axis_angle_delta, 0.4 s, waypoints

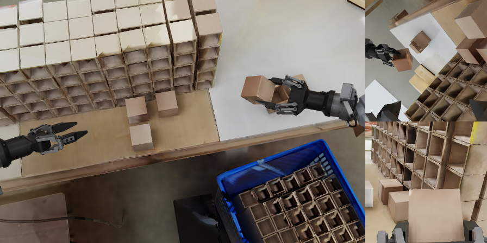R 620 -317 162, 49 83 -29, 87 -46 16, 60. L 565 167 244, 28 -91 -30, 60 41 -68, 86. Camera 193 -21 1136, 36 -6 -93, -18 -98 0

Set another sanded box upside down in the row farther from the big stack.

right position: -0.6 5.5 0.9; rotation: -0.55 -0.75 0.37 11.6; gripper: 4.4
left position: 0.2 -0.7 0.0; rotation: 0.75 0.05 -0.66 1.8; gripper: 8.6
